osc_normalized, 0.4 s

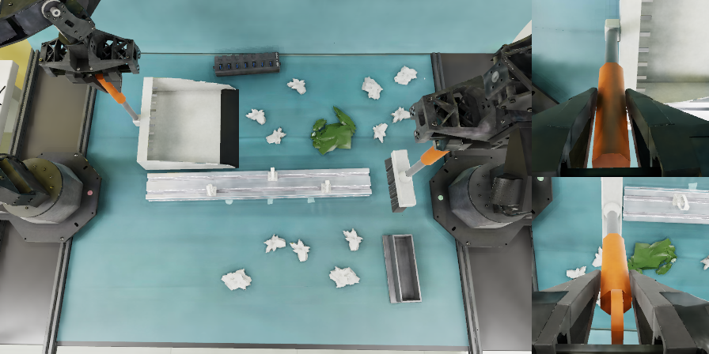R 11 -255 342, -1 1 -100, -6 100 1, 19. L 178 290 202, -1 0 -100, 5 -100 0, 18. Camera -167 -14 786, 27 1 -96, 1 -100 -1

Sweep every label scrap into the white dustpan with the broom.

[0.309, -0.129, -0.098, 0.013, -0.005, 0.010, 1.00, 0.000, 0.000, 0.000, 0.000, 0.000, 0.000, 1.00]
